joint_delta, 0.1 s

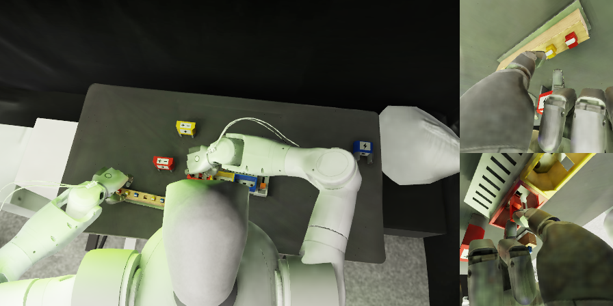R joints 96 -20 -28 90 -117 3 21, 374 59 90, 7 5 -100, -26 -96 -6, 2, tips -44 -86 192, -43 -94 191, -29 -73 101, -9 -77 96, 10 -85 87. L joints 110 -97 -47 121 -118 11 -5, 311 313 79, -1 0 -100, 99 -15 -1, 24, tips -44 80 194, -44 113 194, -23 80 98, -2 81 92, 15 86 84. Camera 33 -36 1199, 35 -1 -94, 1 -100 1

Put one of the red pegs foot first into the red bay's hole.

R496501496495493480508498t500500500i500500500 L500500500500500500500499t500500500i500501500
